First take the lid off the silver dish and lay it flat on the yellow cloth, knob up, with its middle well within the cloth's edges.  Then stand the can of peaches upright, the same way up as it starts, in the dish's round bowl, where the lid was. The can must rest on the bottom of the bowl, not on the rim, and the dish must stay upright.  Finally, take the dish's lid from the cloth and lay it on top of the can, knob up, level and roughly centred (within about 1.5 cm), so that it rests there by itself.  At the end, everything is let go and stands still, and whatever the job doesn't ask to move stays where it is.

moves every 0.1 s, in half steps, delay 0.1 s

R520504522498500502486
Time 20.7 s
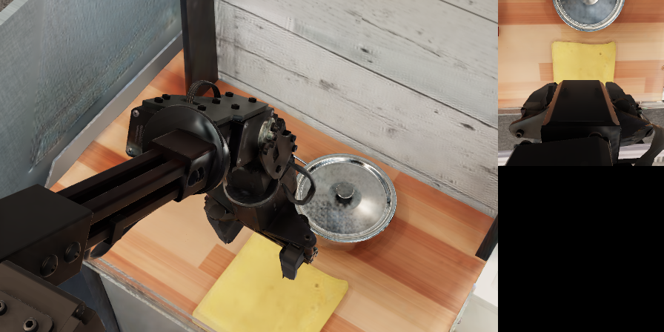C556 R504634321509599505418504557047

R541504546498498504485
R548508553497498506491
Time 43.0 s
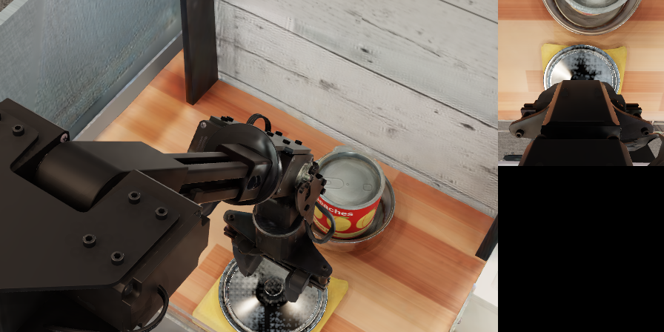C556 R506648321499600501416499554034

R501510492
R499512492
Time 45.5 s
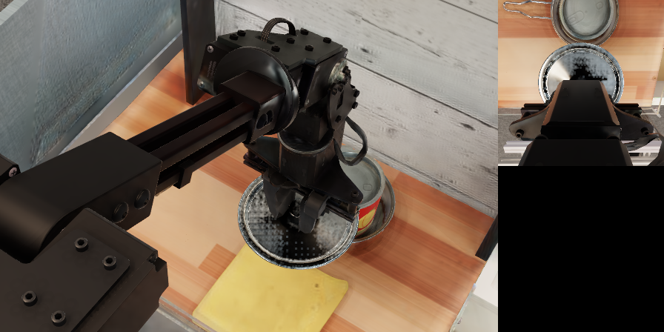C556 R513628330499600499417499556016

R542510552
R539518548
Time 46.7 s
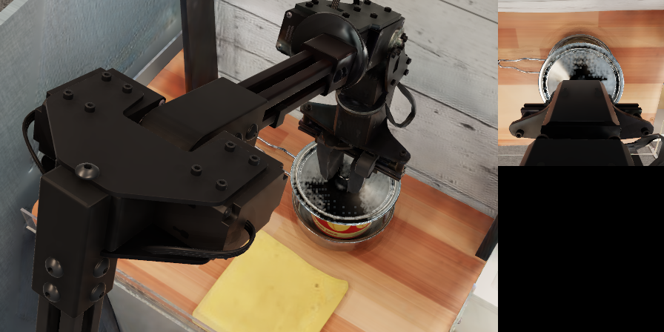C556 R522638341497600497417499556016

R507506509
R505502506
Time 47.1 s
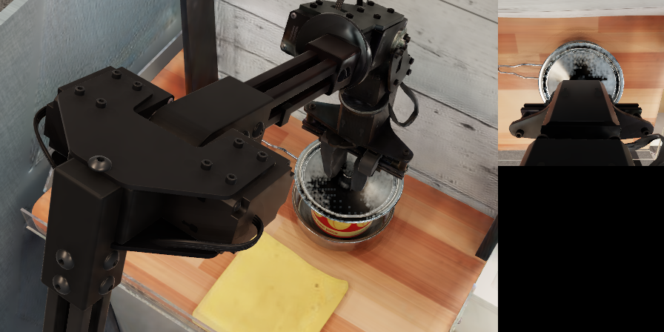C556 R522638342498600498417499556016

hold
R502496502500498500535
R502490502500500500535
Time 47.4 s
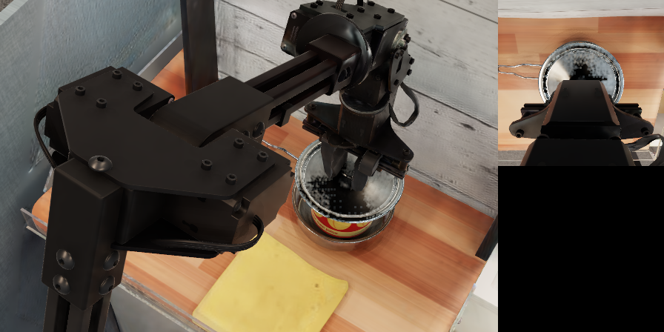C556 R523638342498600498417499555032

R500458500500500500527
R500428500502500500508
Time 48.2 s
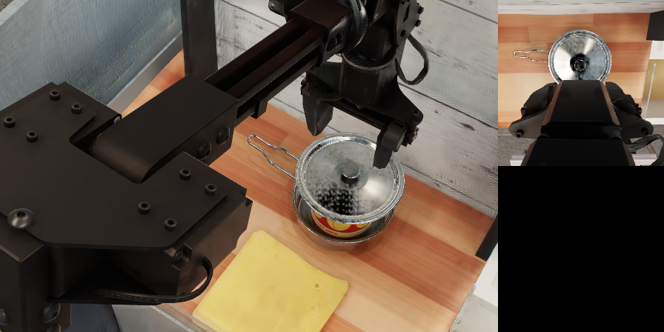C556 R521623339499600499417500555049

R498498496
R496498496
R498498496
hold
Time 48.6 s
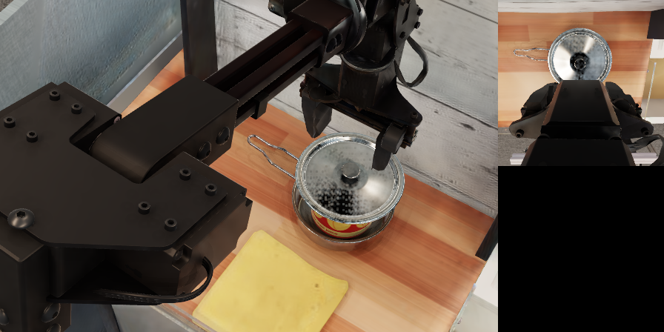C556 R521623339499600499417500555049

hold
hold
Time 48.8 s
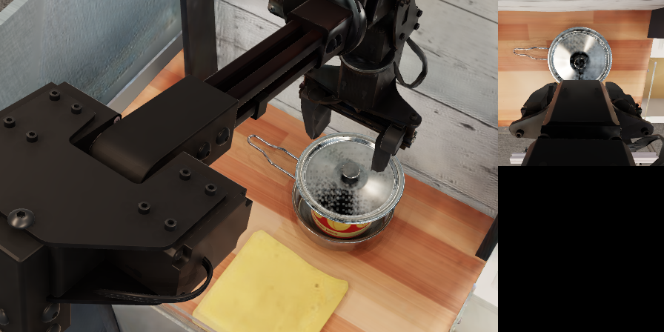C556 R521623339499600499417500555049

hold
hold
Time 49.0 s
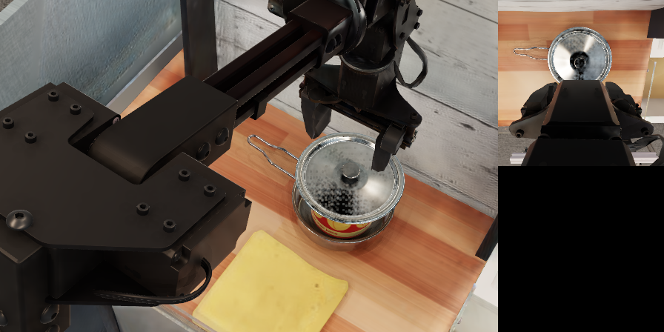C556 R521623339499600499417500555049

hold
hold
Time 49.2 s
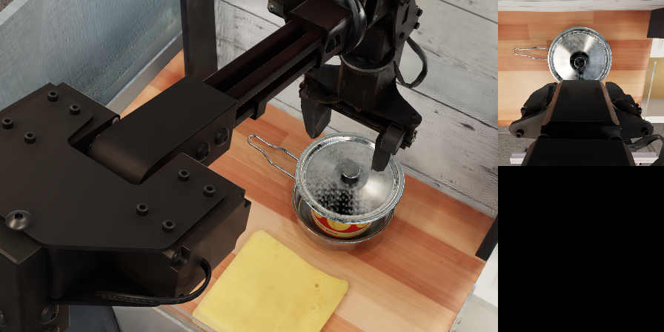C556 R521623339499600499417500555049

hold
hold
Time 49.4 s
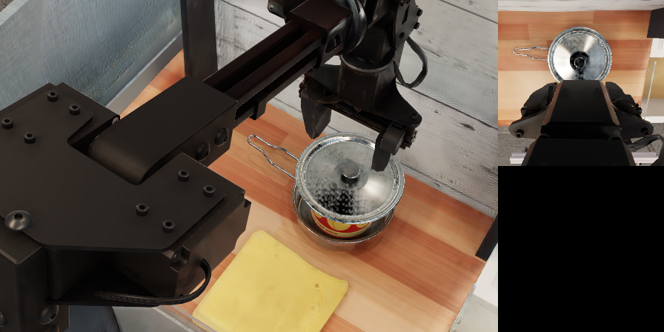C556 R521623339499600499417500555049

hold
hold
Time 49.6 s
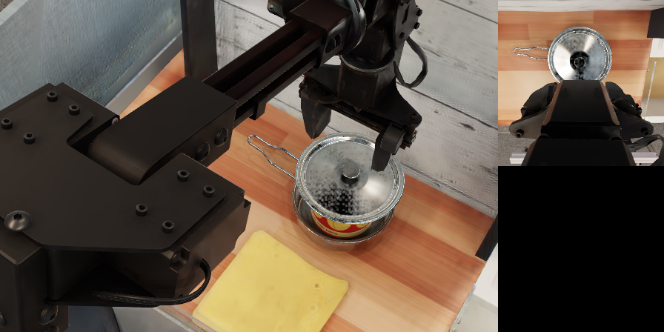C556 R521623339499600499417500555049

hold
hold
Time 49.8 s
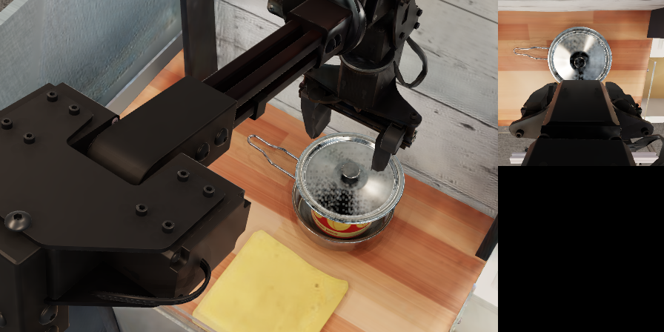C556 R521623339499600499417500555049

done
